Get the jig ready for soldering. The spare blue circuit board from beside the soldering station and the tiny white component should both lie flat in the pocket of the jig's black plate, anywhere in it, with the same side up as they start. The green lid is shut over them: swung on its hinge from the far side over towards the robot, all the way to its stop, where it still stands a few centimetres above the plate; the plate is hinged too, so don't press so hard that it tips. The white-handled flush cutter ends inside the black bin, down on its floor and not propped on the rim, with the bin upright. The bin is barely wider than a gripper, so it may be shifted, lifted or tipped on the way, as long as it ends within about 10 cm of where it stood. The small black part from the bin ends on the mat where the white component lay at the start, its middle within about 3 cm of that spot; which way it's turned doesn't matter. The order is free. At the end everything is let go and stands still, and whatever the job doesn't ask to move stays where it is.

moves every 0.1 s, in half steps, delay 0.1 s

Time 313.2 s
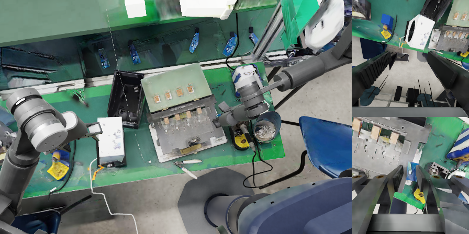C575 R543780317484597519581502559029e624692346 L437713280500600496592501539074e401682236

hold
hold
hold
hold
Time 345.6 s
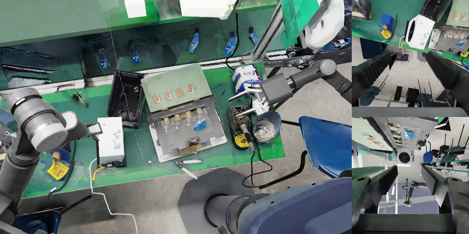C575 R552751320409520464538507408052e695753307 L437713280500600496592501539074e401682236

R583452522501498510500
R581454522501500510500
R570462517500500508500
R553472512500500506500
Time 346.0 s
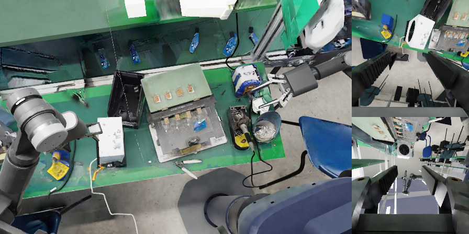C575 R569740324408512462539510408052e706749305 L437713280500600496592501539074e401682236

R526488505
R507500502
hold
hold
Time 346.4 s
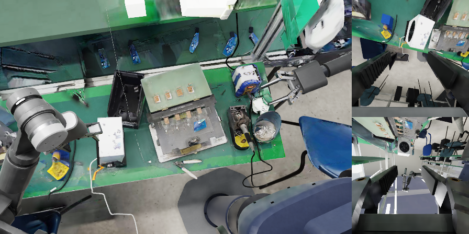C575 R574737325408510462539511408052e710747304 L437713280500600496592501539074e402683236

hold
L502506506501496502500e504504505
L507522519500488506500e515516523
L521542536499480511500e532534545
L537562548498472513500e549550563
L555576553500466515500e566568570
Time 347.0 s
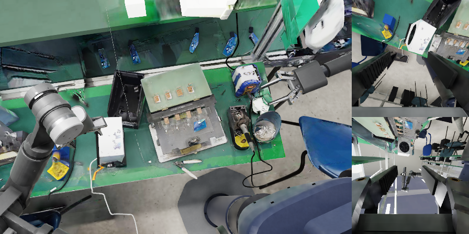C575 R574737325408510462539511408052e710747304 L438719285495600496586507551074e406688242

L569584551503464516500e579580571
L582590547506462513500e592590567
L592586538507464508500e595590554
L595578527506466507500e596586545
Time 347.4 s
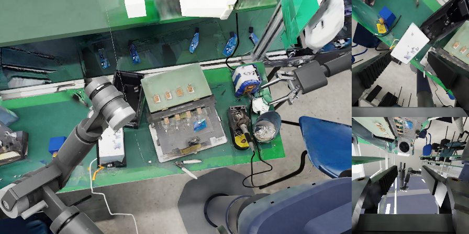C575 R574737325408510462539511408052e710747304 L449733295485599497567512573074e419701254

L586564517507470502500e586574531
L574550510506478500500e570560519
L547532503502488499500e545536510
L520512498e518514503
